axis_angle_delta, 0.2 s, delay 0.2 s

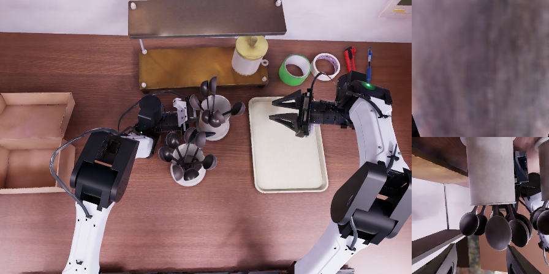R 434 -216 170, 21 89 -41, -96 26 7, 41. L 451 -55 49, 9 -99 -6, -100 -9 0, 84. Camera 150 2 864, 29 -5 -96, -1 -100 5

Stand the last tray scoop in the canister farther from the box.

right position: 0.0 0.0 0.2; rotation: -0.34 -0.93 -0.12 0.3; gripper: 4.2
left position: -0.2 -0.2 0.0; rotation: -0.27 -0.95 -0.14 0.1; gripper: 7.3
